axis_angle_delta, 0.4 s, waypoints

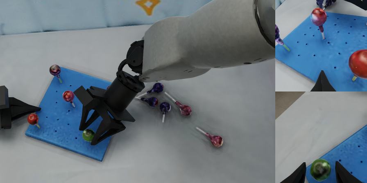R 416 157 72, -52 65 -56, 83 53 -16, 44. L 506 293 27, 14 -89 -43, -99 -9 -14, 0. Camera 159 73 770, 45 -4 -89, -9 -100 0

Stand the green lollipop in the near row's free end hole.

right position: 0.5 -1.3 1.7; rotation: 0.19 0.97 0.15 0.3; gripper: 4.5
left position: 0.0 0.4 0.9; rotation: 0.69 0.72 0.07 1.3
